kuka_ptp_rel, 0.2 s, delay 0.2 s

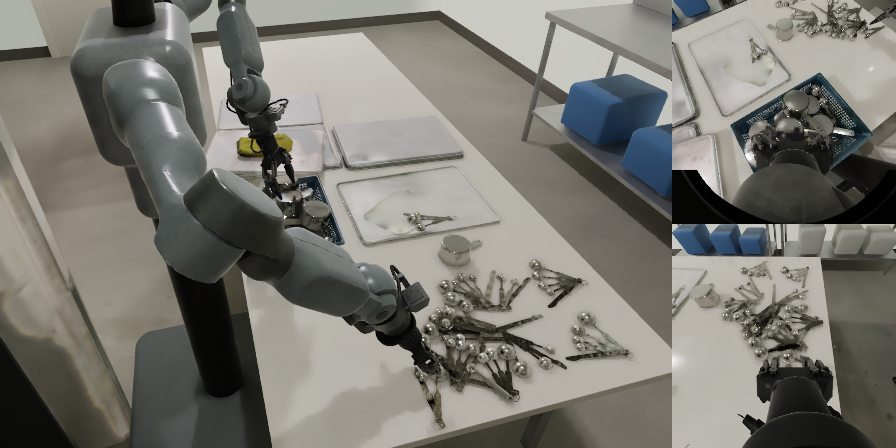R joints 25 11 -103 95 98 -11 11, 460 -446 55, 50 5 -86, 10 -100 0, 50. L joints 139 35 -60 -133 -106 15 -39, 271 158 131, 26 -21 -94, -57 -82 3, 89. Camera 110 -1009 928, 20 76 -62, 97 -26 -1

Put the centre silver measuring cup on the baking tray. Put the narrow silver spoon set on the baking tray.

R: PTP_REL {A1 -2.24, A2 2.68, A3 -0.08, A4 -2.47, A5 1.28, A6 2.17, A7 -0.50}
R: GRIP(50.1)
L: PTP_REL {A1 1.82, A2 0.98, A3 -0.31, A4 1.33, A5 0.46, A6 -1.11, A7 0.08}
L: GRIP(48.6)
